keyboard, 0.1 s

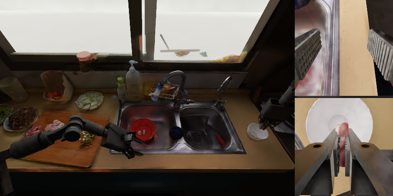R 634 662 410, 14 99 0, 93 -13 -34, 4. L -29 661 287, 71 71 0, -1 0 -100, 53. Base. Camera 938, 0 73 68, 100 -1 0

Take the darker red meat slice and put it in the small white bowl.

R> a2 s1 x4 L> z3
